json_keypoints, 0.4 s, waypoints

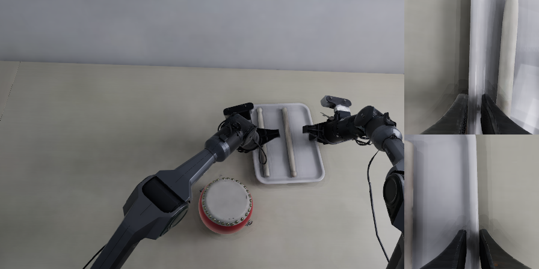R 489 -270 29, 29 31 -91, 7 -95 -30, 11. L 458 -83 33, 31 -27 -91, 10 -94 32, 11. Camera -10 57 944, 47 1 -88, 4 -100 1
{"right": {"points": [454.4, -306.4, 138.0, 487.9, -254.8, 33.8, 490.3, -284.5, 24.5]}, "left": {"points": [420.8, -50.1, 142.2, 459.3, -97.9, 37.9, 456.2, -68.2, 27.9]}}

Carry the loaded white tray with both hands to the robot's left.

{"right": {"points": [471.5, -141.1, 170.8, 508.0, -96.1, 65.3, 509.6, -115.2, 59.6]}, "left": {"points": [440.1, 115.5, 170.0, 478.9, 72.8, 64.3, 477.1, 91.7, 57.9]}}
